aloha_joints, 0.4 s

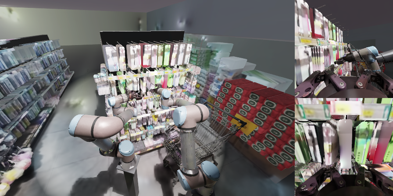R joints 118 -62 86 -185 -83 178, 665 236 1209, 77 55 -32, 58 -82 0, 66. L joints 97 -108 136 -200 -132 -171, 423 311 1279, 82 -57 -9, -58 -82 -6, 88. Camera -466 0 1823, 81 23 -54, 27 -96 0
[1.700, -1.893, 2.367, -3.495, -2.311, -2.993, 1.00, 2.053, -1.083, 1.495, -3.230, -1.453, 3.112, 0.76]

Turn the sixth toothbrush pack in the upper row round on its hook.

[1.700, -1.893, 2.367, -3.495, -2.311, -2.993, 1.00, 2.063, -0.957, 1.282, -3.160, -1.461, 3.119, 0.76]
